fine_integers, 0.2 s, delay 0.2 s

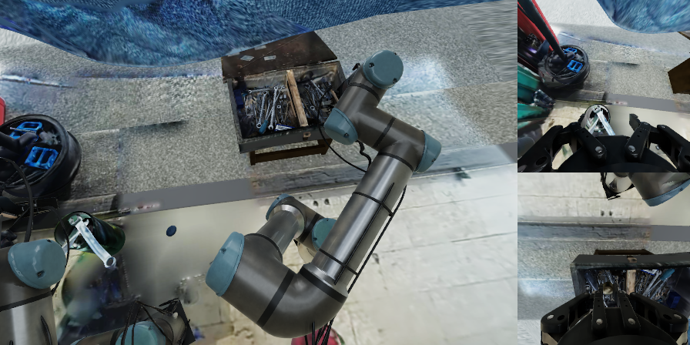R 320 -494 367, 35 -12 -93, 33 94 0, 23. L 396 352 414, 36 -9 -93, -24 -97 0, 88. Camera -24 -44 1083, 34 -18 -92, -47 -88 0
32043,-49354,36672,4615,27282,-858,2314,39602,35172,41384,30144,-3665,5810,8760

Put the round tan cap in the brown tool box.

34095,-49869,33704,4619,27304,-823,0,39598,35160,41402,30138,-3676,5818,8730
